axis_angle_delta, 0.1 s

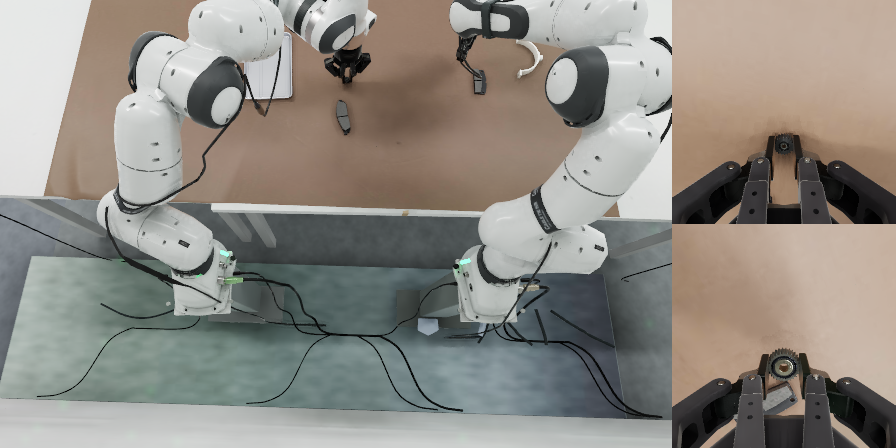R 617 -340 54, 1 -4 -100, 90 -43 3, 29. L 546 4 19, 0 -1 -100, 17 -98 1, 20. Camera -230 24 1069, 29 0 -96, 3 -100 1

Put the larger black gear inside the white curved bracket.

right position: -0.2 -3.6 0.8; rotation: 0.67 0.13 0.73 3.6; gripper: 0.0
left position: 0.2 0.1 -0.1; rotation: 0.85 -0.05 0.53 0.7; gripper: 0.0
